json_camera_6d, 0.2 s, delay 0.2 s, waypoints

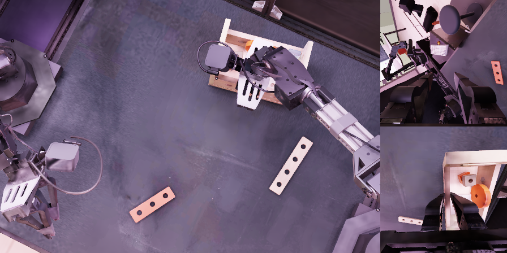R 122 -100 1175, -19 11 98, 27 -95 15, 12. L -248 173 924, 43 77 47, -1 -52 85, 35. Camera 1212, 0 -18 -98
{"right": {"position": [0.122, -0.100, 1.175], "rotation": [-0.944, -0.295, -0.147, 0.273, -0.950, 0.155], "gripper": 0.012}, "left": {"position": [-0.248, 0.173, 0.924], "rotation": [-0.903, 0.372, 0.214, -0.012, -0.521, 0.854], "gripper": 0.035}}

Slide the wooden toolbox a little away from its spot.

{"right": {"position": [0.150, -0.074, 1.179], "rotation": [-0.943, -0.313, -0.111, 0.291, -0.940, 0.176], "gripper": 0.000}, "left": {"position": [-0.248, 0.173, 0.925], "rotation": [-0.902, 0.374, 0.217, -0.007, -0.514, 0.858], "gripper": 0.034}}
